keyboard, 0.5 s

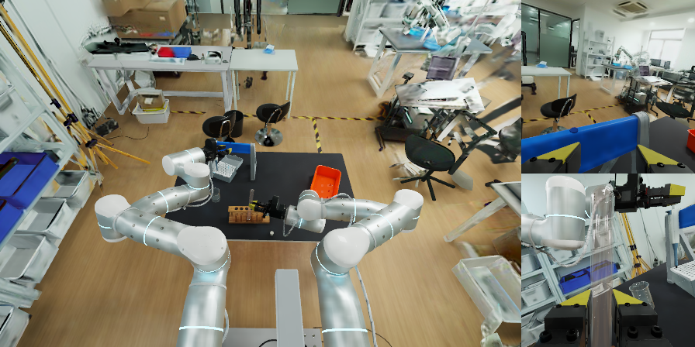R -32 1070 661, -96 0 28, 26 35 90, 19. L -179 969 974, 65 34 68, 75 -16 -64, 45. Camera 1269, 1 77 63, 100 -2 0

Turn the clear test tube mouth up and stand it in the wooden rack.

R> k33 j10 x19 L> d1 r2 s3 i5 e3 j5 x1
